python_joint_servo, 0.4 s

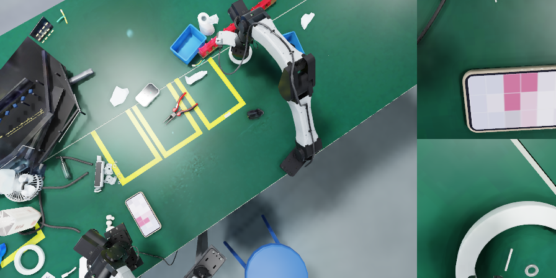R joints -18 140 127 -70 -5 -52, 482 -450 67, 14 5 -99, 56 -83 4, 9. L joints 8 91 77 -74 -5 -63, 281 365 153, 3 9 -100, 95 -33 0, 97. Camera 240 18 1025, 9 -12 -99, -75 -66 1
right.servo_j([-0.306, 2.437, 2.211, -1.230, -0.087, -0.901])
right.gripper.move(0.009)
left.servo_j([0.142, 1.588, 1.349, -1.292, -0.089, -1.096])
left.gripper.move(0.097)

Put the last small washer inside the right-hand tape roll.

right.servo_j([-0.378, 2.565, 2.356, -1.234, -0.112, -0.918])
right.gripper.move(0.000)
